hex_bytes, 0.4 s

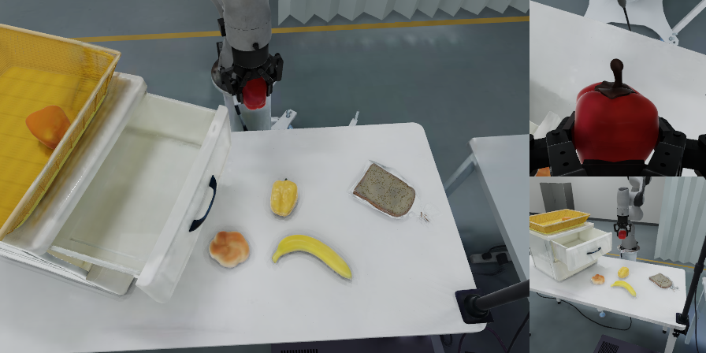R -45 598 572, 0 100 -1, 95 0 31, 56. Camera 862, -3 87 50, 100 3 0

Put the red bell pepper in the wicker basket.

8A14A937E8058048CECE4
